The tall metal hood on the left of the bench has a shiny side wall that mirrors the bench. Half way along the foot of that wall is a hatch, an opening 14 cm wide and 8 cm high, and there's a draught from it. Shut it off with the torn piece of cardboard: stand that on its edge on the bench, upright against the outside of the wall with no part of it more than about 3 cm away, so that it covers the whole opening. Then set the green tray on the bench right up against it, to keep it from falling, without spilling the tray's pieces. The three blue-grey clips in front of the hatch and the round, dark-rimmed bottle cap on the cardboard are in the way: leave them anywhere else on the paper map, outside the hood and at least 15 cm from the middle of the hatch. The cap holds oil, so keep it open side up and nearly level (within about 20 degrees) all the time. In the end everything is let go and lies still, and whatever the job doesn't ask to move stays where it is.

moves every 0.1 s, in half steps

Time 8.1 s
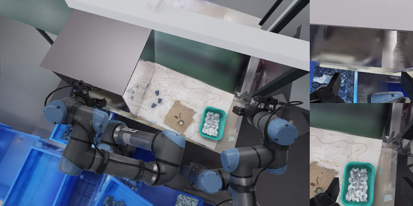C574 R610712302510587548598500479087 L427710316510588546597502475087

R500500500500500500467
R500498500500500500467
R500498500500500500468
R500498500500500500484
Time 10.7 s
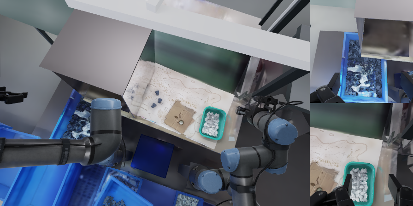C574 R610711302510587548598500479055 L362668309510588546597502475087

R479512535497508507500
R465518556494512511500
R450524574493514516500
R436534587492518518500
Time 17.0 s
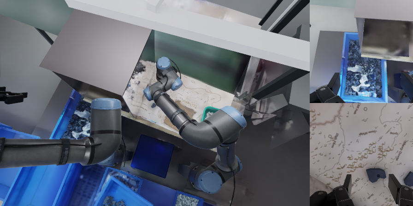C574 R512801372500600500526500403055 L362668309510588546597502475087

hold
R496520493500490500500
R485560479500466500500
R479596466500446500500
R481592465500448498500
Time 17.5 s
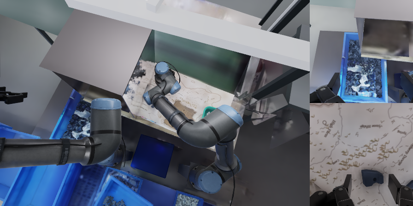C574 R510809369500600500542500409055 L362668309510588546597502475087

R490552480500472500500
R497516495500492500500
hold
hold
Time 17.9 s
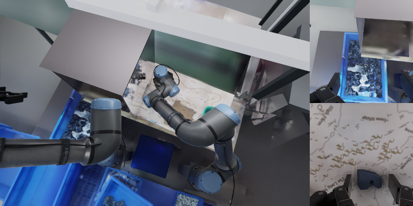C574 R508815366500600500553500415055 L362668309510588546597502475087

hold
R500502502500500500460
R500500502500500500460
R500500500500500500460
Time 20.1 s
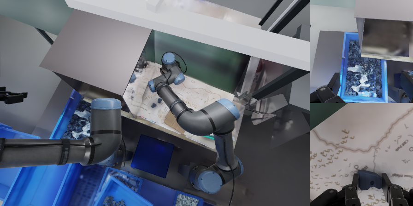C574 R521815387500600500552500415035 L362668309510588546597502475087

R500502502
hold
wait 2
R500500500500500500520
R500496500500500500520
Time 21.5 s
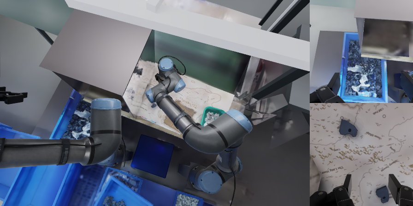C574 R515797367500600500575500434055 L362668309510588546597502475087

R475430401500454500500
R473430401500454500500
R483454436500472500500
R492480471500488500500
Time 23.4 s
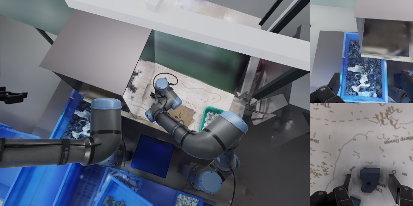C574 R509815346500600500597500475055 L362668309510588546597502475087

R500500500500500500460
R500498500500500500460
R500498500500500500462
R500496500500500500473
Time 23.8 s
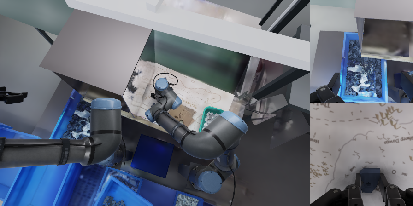C574 R509815346500600500597500475028 L362668309510588546597502475087

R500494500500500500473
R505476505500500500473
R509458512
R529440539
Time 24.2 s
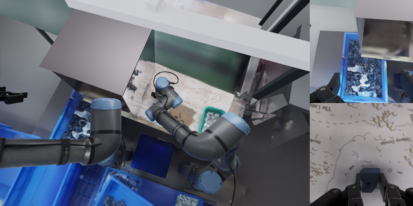C574 R511811347500600500597500475028 L362668309510588546597502475087

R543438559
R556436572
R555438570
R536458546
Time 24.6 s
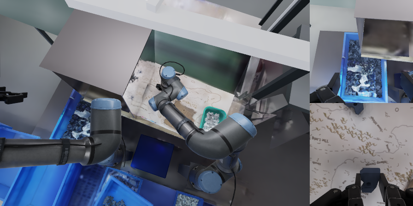C574 R520801358500600500597500475028 L362668309510588546597502475087

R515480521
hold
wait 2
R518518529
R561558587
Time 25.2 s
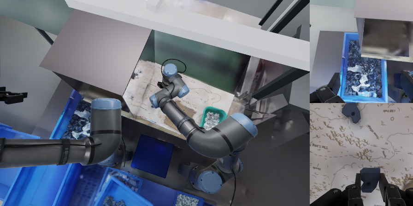C574 R522801362500600500597500475028 L362668309510588546597502475087

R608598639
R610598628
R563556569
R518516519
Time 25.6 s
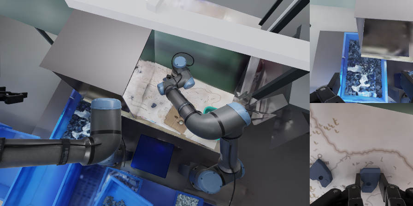C574 R537815381500600500597500475028 L362668309510588546597502475087

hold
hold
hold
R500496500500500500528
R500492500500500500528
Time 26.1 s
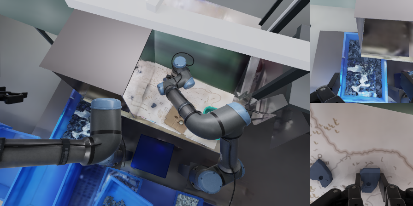C574 R537815381500600500597500475032 L362668309510588546597502475087

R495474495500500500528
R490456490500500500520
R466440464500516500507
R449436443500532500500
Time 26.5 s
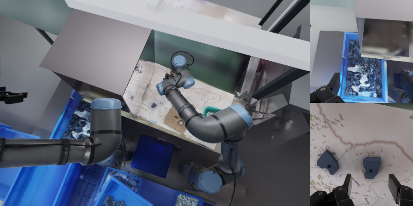C574 R534808377500600499596500470055 L362668309510588546597502475087

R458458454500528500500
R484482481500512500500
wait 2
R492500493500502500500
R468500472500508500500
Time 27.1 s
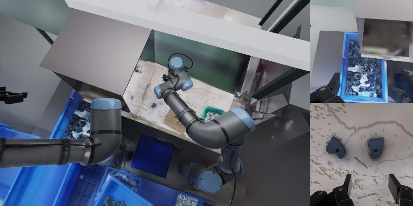C574 R530804373500600500593500462055 L362668309510588546597502475087

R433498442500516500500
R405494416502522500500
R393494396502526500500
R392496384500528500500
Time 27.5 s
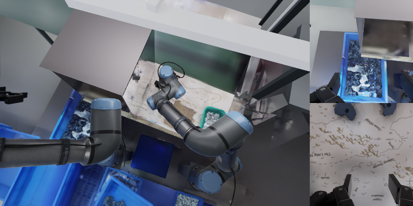C574 R513803357500600500586500449055 L362668309510588546597502475087

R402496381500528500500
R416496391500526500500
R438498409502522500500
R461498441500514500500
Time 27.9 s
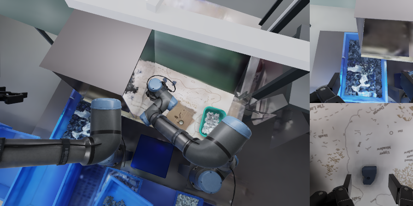C574 R499803338500600500577499437055 L362668309510588546597502475087

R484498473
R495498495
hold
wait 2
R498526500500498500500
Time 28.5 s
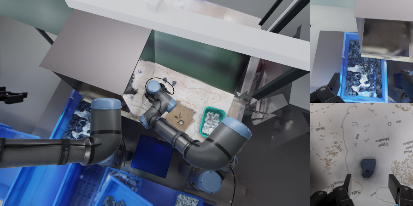C574 R498803336500600500576499435055 L362668309510588546597502475087

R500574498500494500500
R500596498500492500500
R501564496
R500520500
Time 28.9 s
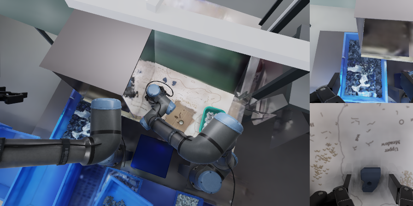C574 R498815336500600500579500438055 L362668309510588546597502475087

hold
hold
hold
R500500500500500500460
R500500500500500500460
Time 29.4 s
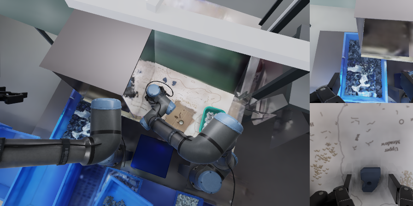C574 R498815336500600500579500438046 L362668309510588546597502475087

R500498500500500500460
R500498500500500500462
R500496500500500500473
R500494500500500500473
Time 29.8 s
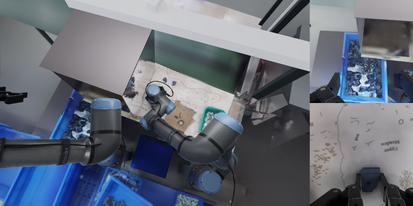C574 R498815336500600499579499438028 L362668309510588546597502475087

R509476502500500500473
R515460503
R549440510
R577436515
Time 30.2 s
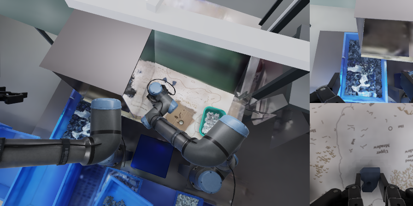C574 R503808337500600499579499438028 L362668309510588546597502475087

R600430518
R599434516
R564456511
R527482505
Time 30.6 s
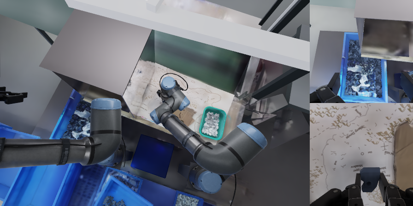C574 R518798340500600500579499438028 L362668309510588546597502475087

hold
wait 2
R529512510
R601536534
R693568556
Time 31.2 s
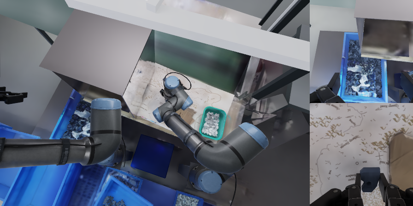C574 R523800342500600500579500438028 L362668309510588546597502475087

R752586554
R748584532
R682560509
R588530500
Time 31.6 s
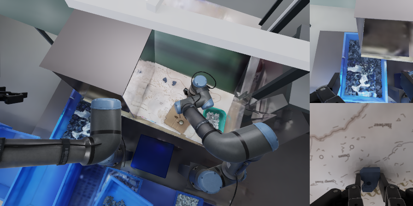C574 R566814349500600500579500438028 L362668309510588546597502475087

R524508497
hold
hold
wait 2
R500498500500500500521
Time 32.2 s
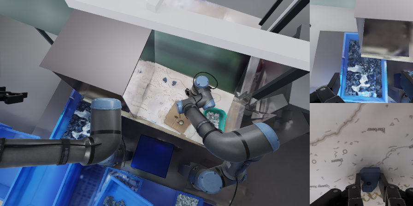C574 R568815348500600499579499438028 L362668309510588546597502475087

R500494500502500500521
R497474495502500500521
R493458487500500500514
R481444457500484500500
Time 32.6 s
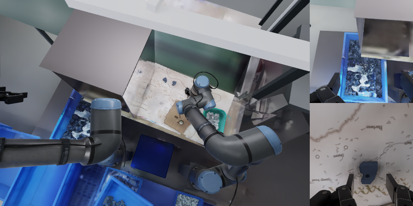C574 R567810347500600500579500439048 L362668309510588546597502475087

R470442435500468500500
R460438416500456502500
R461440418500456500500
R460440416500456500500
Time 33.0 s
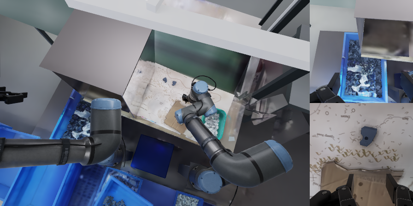C574 R560799333500600500592500460048 L362668309510588546597502475087

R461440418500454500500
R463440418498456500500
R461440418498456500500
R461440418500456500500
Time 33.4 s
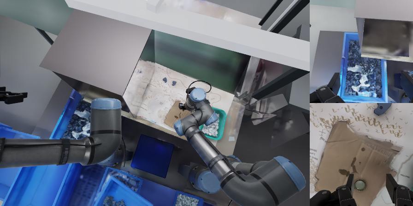C574 R553788318500600500599500487048 L362668309510588546597502475087

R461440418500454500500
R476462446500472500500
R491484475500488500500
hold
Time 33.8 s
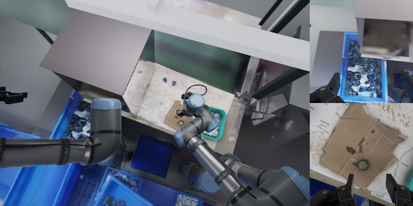C574 R550782310500600500600500503048 L362668309510588546597502475087

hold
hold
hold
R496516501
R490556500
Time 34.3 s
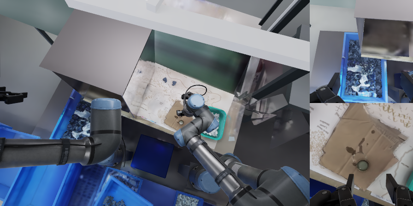C574 R549784310500600500600500503048 L362668309510588546597502475087

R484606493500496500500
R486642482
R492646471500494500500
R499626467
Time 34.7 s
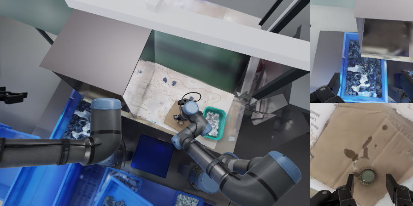C574 R547807307500600500600500506048 L362668309510588546597502475087

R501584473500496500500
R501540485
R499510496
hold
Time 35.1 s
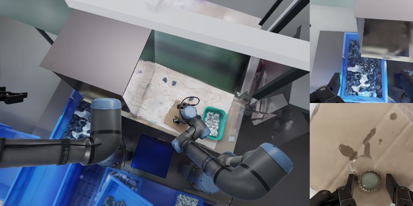C574 R547815304500600500600500507048 L362668309510588546597502475087

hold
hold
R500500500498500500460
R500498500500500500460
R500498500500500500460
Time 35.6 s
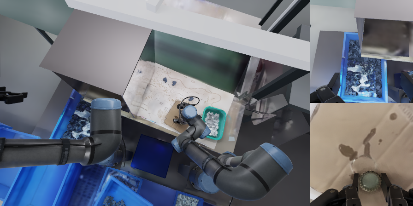C574 R547815304500600500600500507034 L362668309510588546597502475087

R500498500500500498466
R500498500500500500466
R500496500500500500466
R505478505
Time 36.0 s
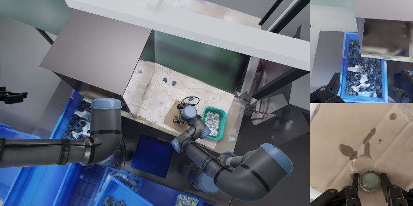C574 R547814304500600500600500507034 L362668309510588546597502475087

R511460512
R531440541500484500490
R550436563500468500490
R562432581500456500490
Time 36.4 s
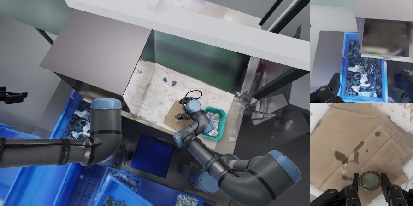C574 R553804312500600500598500519034 L362668309510588546597502475087

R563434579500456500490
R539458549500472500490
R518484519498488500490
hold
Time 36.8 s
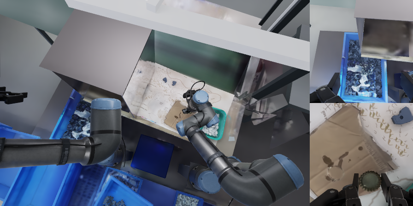C574 R560797320500600500594500534034 L362668309510588546597502475087

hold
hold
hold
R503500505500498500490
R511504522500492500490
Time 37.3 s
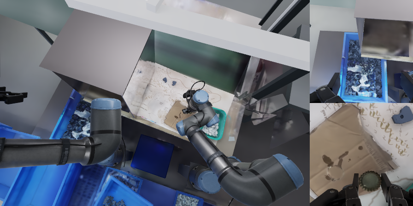C574 R560797320500600500594500535034 L362668309510588546597502475087

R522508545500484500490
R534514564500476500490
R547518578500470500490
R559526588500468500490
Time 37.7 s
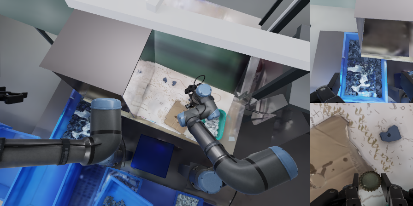C574 R567800332500600499587500549034 L362668309510588546597502475087

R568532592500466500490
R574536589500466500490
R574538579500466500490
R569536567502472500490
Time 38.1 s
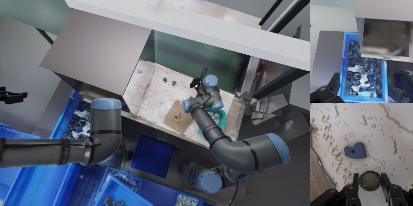C574 R579806347500600499575500566034 L362668309510588546597502475087

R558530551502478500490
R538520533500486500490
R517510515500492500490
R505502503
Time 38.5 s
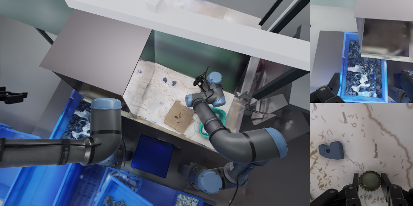C574 R586810353500600500569500572034 L362668309510588546597502475087

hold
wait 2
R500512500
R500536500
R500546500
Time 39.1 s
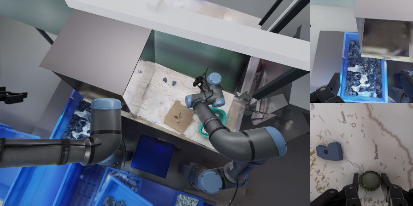C574 R586813353500600500569500572034 L362668309510588546597502475087

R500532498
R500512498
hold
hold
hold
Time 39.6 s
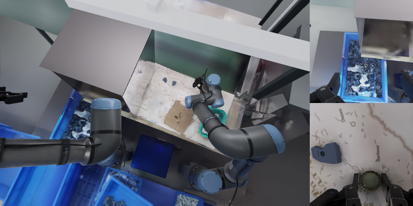C574 R586815353500600500569500572034 L362668309510588546597502475087

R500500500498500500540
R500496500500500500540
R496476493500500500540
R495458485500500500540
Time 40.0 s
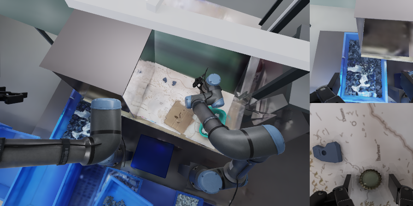C574 R585813352500600500569500572062 L362668309510588546597502475087

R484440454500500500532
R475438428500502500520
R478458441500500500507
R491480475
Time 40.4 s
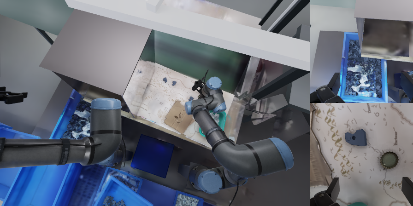C574 R582804342500600500569500572087 L362668309510588546597502475087

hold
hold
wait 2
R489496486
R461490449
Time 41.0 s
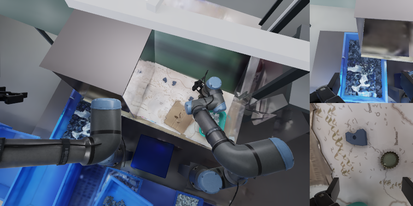C574 R582804342500600499569500572087 L362668309510588546597502475087

R429484392
R413484345
R416494313
R435508307
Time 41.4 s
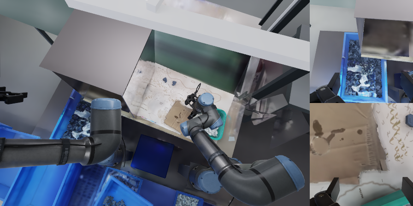C574 R567803313500600499569500572087 L362668309510588546597502475087

R458522319
R480526355
R491522406
R498510460
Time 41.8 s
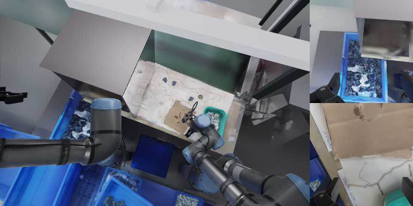C574 R563807289500600499569500572087 L362668309510588546597502475087

R498502490
hold
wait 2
R496516503
R493550508
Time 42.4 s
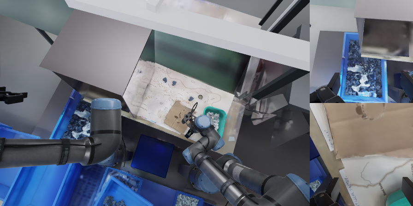C574 R563808289500600500569500572087 L362668309510588546597502475087

R494582509
R497578507
R498542502
R500512500
